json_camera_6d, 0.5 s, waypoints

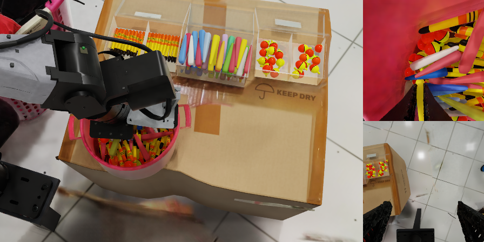R 402 -71 488, 16 -4 99, 94 30 -14, 94. L -95 -20 740, 8 5 100, -5 100 -4, 11. Camera 720, 0 -40 -92
{"right": {"position": [0.402, -0.071, 0.488], "rotation": [0.291, -0.953, -0.081, 0.943, 0.300, -0.142], "gripper": 0.094}, "left": {"position": [-0.095, -0.020, 0.740], "rotation": [0.996, 0.049, -0.081, -0.052, 0.998, -0.045], "gripper": 0.011}}

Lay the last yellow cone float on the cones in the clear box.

{"right": {"position": [0.402, -0.071, 0.487], "rotation": [0.291, -0.953, -0.082, 0.943, 0.300, -0.142], "gripper": 0.094}, "left": {"position": [-0.097, -0.019, 0.727], "rotation": [0.996, 0.049, -0.078, -0.053, 0.997, -0.055], "gripper": 0.008}}
